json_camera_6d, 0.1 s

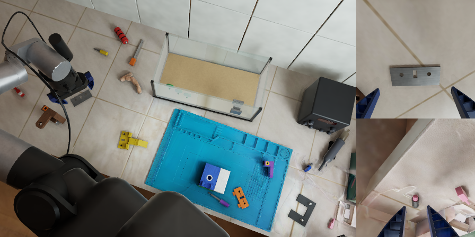R 521 405 939, 35 12 93, -36 -90 25, 27. L -355 -83 1077, 1 27 96, 84 -52 14, 93. Camera 1055, 0 -27 -96
{"right": {"position": [0.521, 0.405, 0.939], "rotation": [-0.868, 0.418, 0.268, -0.356, -0.900, 0.251], "gripper": 0.027}, "left": {"position": [-0.355, -0.083, 1.077], "rotation": [-0.539, -0.809, 0.235, 0.842, -0.520, 0.143], "gripper": 0.093}}

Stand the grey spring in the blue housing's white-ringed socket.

{"right": {"position": [0.521, 0.405, 0.939], "rotation": [-0.867, 0.420, 0.268, -0.358, -0.900, 0.250], "gripper": 0.026}, "left": {"position": [-0.355, -0.083, 1.077], "rotation": [-0.540, -0.808, 0.235, 0.842, -0.521, 0.142], "gripper": 0.092}}
